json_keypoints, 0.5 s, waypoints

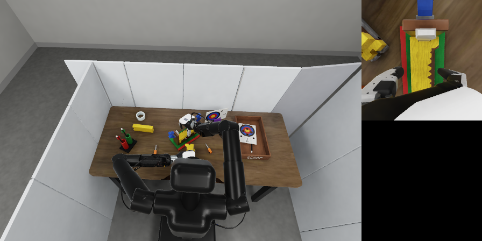R 522 18 103, -9 12 -99, 80 60 0, 61, tips -5 99 187, -5 179 181, -14 122 115, -33 124 111, -52 127 109. L 309 -6 109, 46 -13 -88, -14 -99 7, 43, tips 10 109 183, 8 172 178, 17 124 115, 36 124 110, 55 128 108. Camera -186 30 1253, 57 1 -82, 1 -100 -1
{"right": {"points": [532.6, 4.0, 221.2, 489.2, -6.2, 102.7, 554.0, 42.3, 102.4], "thumb": [-5.4, 98.6, 187.1], "index": [-4.7, 178.6, 181.3], "middle": [-14.1, 122.1, 114.6], "ring": [-33.3, 124.2, 111.3], "little": [-52.1, 127.2, 108.7]}, "left": {"points": [254.1, 9.4, 214.1, 305.1, -37.2, 111.0, 313.7, 25.2, 106.4], "thumb": [9.6, 109.5, 182.9], "index": [7.8, 171.9, 177.9], "middle": [17.2, 123.8, 114.5], "ring": [35.6, 123.9, 110.1], "little": [55.0, 127.6, 107.9]}}

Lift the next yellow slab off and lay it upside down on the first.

{"right": {"points": [532.0, 5.7, 214.8, 486.0, -8.3, 96.3, 556.6, 44.8, 95.5], "thumb": [-5.4, 98.7, 187.1], "index": [-4.7, 178.5, 181.3]}, "left": {"points": [247.7, -2.8, 176.6, 299.8, -50.6, 72.6, 312.8, 23.2, 72.2], "thumb": [9.5, 108.9, 183.1]}}
